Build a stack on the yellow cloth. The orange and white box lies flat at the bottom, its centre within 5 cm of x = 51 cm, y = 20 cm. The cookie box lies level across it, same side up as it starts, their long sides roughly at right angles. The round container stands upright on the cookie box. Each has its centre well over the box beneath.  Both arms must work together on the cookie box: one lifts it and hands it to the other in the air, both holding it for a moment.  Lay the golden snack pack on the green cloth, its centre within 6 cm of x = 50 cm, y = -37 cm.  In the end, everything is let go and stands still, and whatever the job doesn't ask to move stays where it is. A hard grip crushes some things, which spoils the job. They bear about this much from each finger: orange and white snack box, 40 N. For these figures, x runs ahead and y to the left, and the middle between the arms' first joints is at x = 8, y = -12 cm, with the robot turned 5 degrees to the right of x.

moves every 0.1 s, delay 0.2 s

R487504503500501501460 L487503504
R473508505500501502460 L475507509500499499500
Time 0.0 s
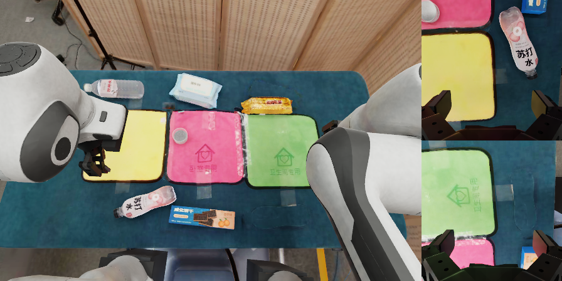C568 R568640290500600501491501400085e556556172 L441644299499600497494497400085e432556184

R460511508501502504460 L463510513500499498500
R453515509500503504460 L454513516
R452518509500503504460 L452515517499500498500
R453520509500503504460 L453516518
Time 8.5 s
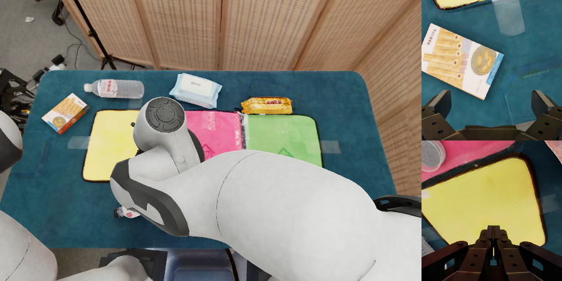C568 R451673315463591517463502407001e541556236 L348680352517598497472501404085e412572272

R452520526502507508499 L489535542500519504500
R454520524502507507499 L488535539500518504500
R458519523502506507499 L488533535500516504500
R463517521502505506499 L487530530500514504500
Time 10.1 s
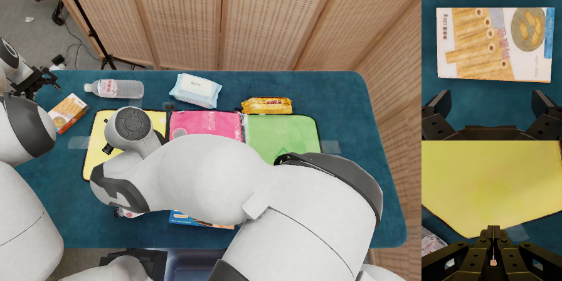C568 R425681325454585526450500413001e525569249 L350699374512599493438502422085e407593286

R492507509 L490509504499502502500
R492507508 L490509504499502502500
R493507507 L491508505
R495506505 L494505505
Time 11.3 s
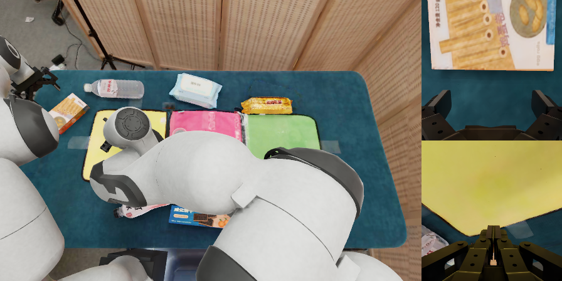C568 R423683328453584528449500414001e523572252 L347702376510599492436500423085e405598288

R502499498 L501499498
R503499499 L501499498
R503499499 L501499498
R503499499 L501499498
R502499498 L501499498
R502499498 L501499498
R502499498 L501499498
R502499498 L501499498
R502499498 L501499498
L501499499
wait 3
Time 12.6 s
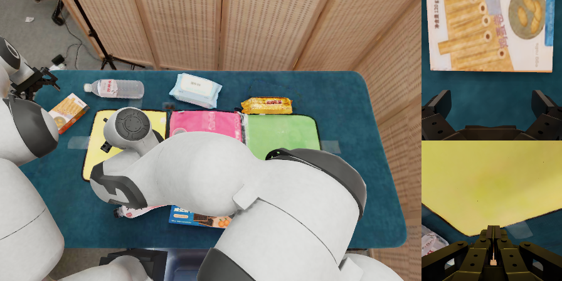C568 R423683328453584528449500414001e523571251 L347702375510599492436500423085e405597288

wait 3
L502511501
L503520502500501500500
L503526502
L501529504
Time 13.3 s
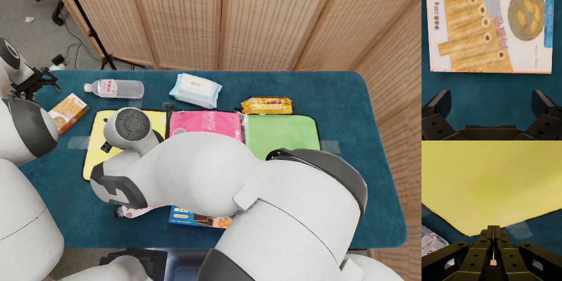C568 R423683328453584528449500414001e523571251 L348702375510599492436500423085e406597287

L499528505
L497525506
L496519507
L495513507
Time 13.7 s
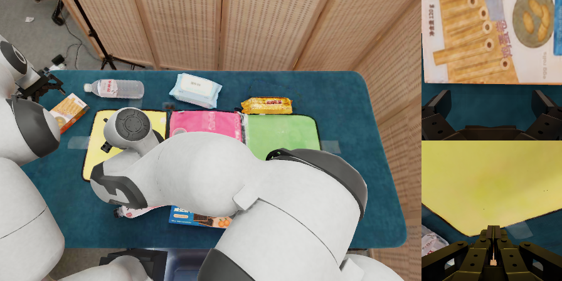C568 R423683328453584528449500414001e523571251 L350708374511599491436500423085e406599288

L494509507
L494507507
L498507504
L501507501
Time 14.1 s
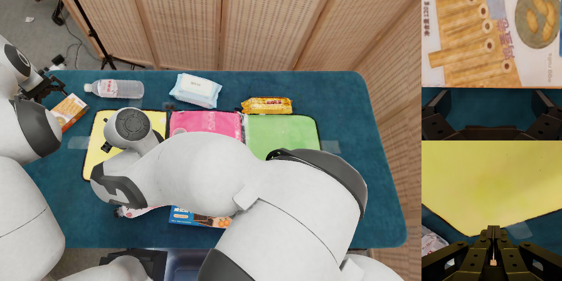C568 R423683328453584528449500414001e523571251 L350710374511599491436500423085e406600289

L504507494500499500500
L505505488499497499500
R488505508 L506502484498496498500
R477510514 L506499482498494497500
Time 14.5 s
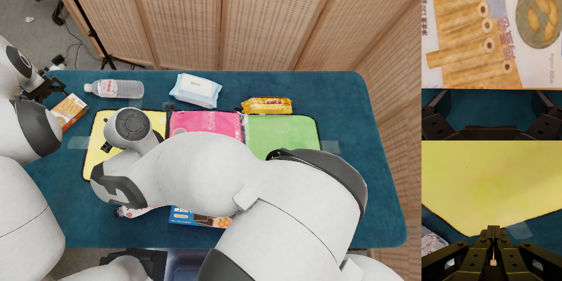C568 R423683328453584528449500414001e523571251 L351711373511599491436500423085e406600289

R467514521 L505497479498491496500
R458520525 L505496477498488496500
R454524527 L505496475498483495500
R453527529 L505496474499480494500
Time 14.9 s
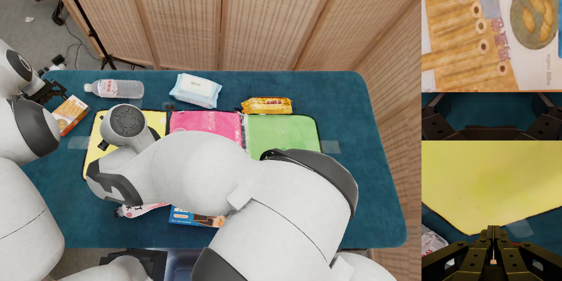C568 R420683330454584527449500414001e521574252 L352712369513599489440499420085e406598288

R453527531 L506496473499478494500
R453526532 L507496473499477494500
R452525532 L509495473500476494500
R454524531 L510495476500476495500
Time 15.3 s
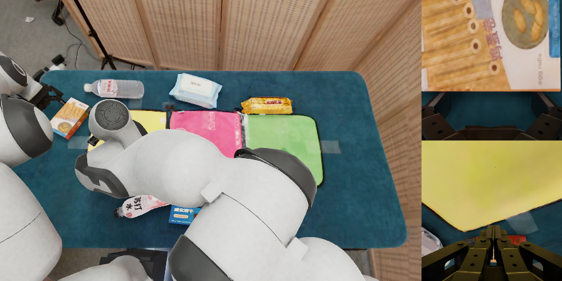C568 R409688335454585527449499414001e513583255 L352712362519598489454499411085e405594286

R463520526 L509495482501481496500
R467518524 L508496485501483497500
R471516521 L508496488501485497500
R473514520 L507496489501486497500
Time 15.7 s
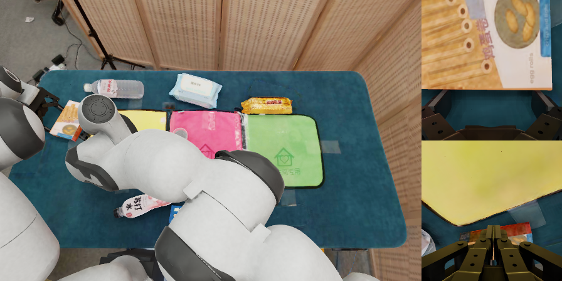C568 R399693341454585526449499414001e507594258 L354712356525597491472498404085e405589283

R476513518 L506496491502488497500
R479512516 L504496493502490498500
R484511513 L504497493502490498500
R489509510 L504497493502489498500
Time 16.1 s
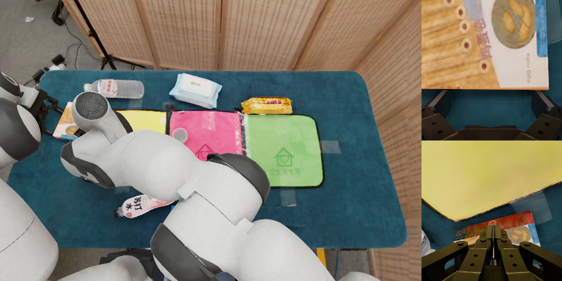C568 R394695344454585526449499414001e504601259 L356712352528596493482498402085e406587281

R492507508 L505497492502488498500
R494506507 L505497492502488498500
R495506506 L505496492502489498500
R495506506 L503496495502491498500
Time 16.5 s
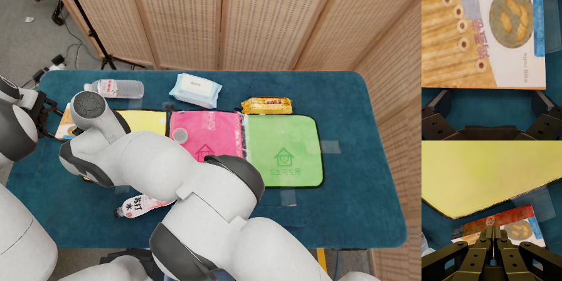C568 R392696346453584526449499414001e502605260 L357712350529596496490498400085e406585280

R496506505 L502496497502493498500
R497505503 L500496500502495499500
R498503502 L499496501502496499500
L499497502502497500500
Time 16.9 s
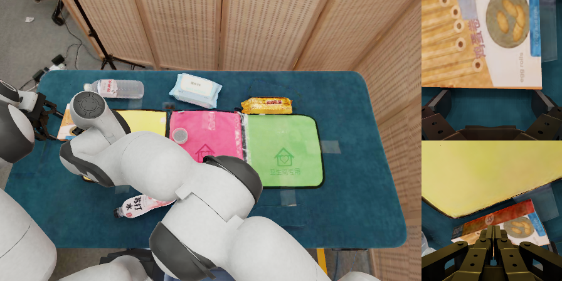C568 R391697347453584527449500414001e502607260 L358712348531595497496498400085e406583279

R500498500 L499497502502497500500
R500497500 L499497501502497500500
R501498499 L499498501
hold
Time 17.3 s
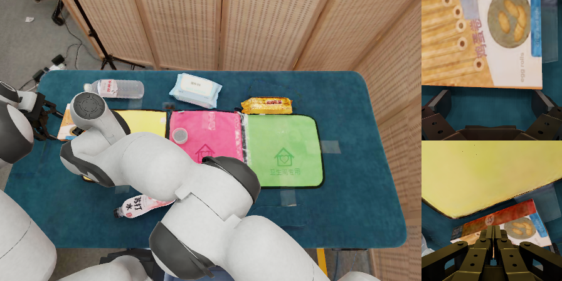C568 R390698347453584528449500414001e501609260 L358712348531595499498499400085e406583279

R501499499
R502500499
R502500499
R502499499
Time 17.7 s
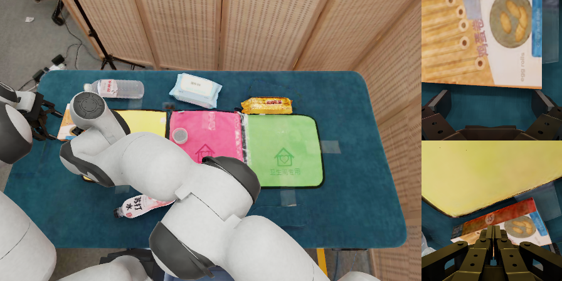C568 R390698348453584528449500414001e501608260 L358711349531595500500501400085e406582278

R502500499
R501500499
R501500499
R501499499
R501500499
R501500499
R501499499
R501499499
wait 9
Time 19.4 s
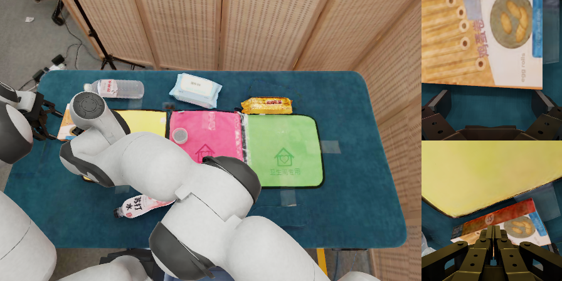C568 R390698347453584528449500414001e502608260 L358711349531595500500501400085e406582278

R499510504502505502499 L500501502
R497520508504509505499 L499502503499501500500
R496527508504508505499 L499502505
R494533505503505504499 L498503507499502500500
R493532504502503503499 L497503508
